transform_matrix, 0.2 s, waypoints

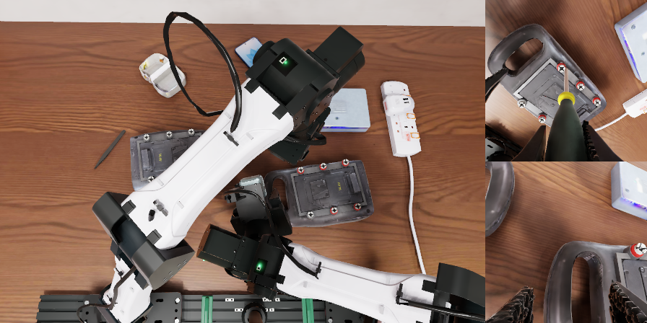R 222 -21 112, 78 -12 -61, 15 -92 37, 46. L 287 -67 250, 10 -18 -98, 81 -56 19, 20. Camera 64 34 792, 33 -1 -94, 0 -100 1
right matrix: 0.606 0.148 0.782 0.222 0.378 -0.918 -0.120 -0.021 0.700 0.368 -0.612 0.112; gripper: 0.046
left matrix: 0.581 0.808 0.099 0.287 0.809 -0.559 -0.185 -0.067 -0.094 0.187 -0.978 0.250; gripper: 0.020

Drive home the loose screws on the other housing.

left matrix: 0.557 0.827 0.078 0.285 0.823 -0.537 -0.182 -0.085 -0.109 0.165 -0.980 0.234; gripper: 0.000
